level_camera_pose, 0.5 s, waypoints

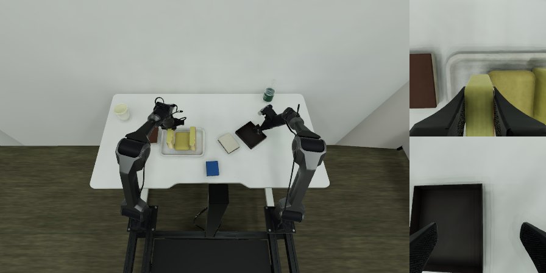R 310 975 626, -36 88 31, 78 11 61, 99. L -171 944 593, 1 98 21, 100 -1 0, 26. Camera 1033, 1 87 50, 100 -1 0
R578744407464588531578511561099 L457736398501598521600499500026

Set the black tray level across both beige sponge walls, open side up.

R579744407464588531579510561095 L457736398501598521600499500000
